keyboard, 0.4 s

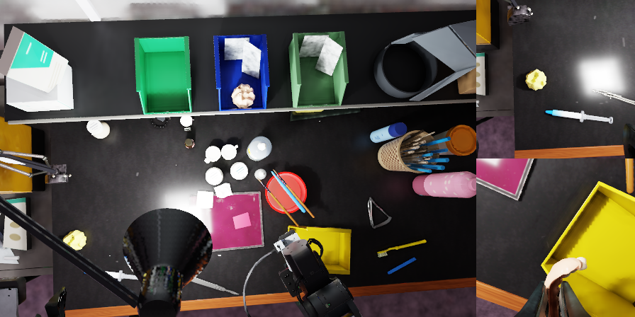R 196 909 -188, -7 99 10, 87 1 50, 11. L -342 709 -203, -2 88 48, 100 -1 7, 98. Camera 1018, 6 99 8, 100 -6 0

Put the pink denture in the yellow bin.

R> d72 f15 w9 k1 e17 x11
